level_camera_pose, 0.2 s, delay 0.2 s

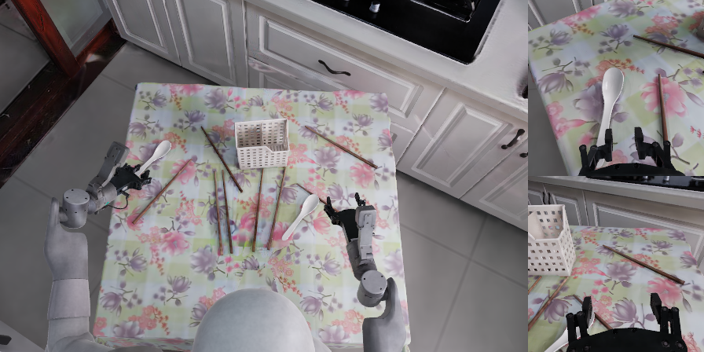R 220 1123 412, -14 27 95, 99 0 15, 70. L -350 1175 520, 39 62 68, 86 1 -51, 27. Camera 1243, 0 92 40, 100 -1 0
R555781353486527595599500515070 L413794380539562568586501449027

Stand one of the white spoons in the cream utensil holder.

L409794383541568560581502442026
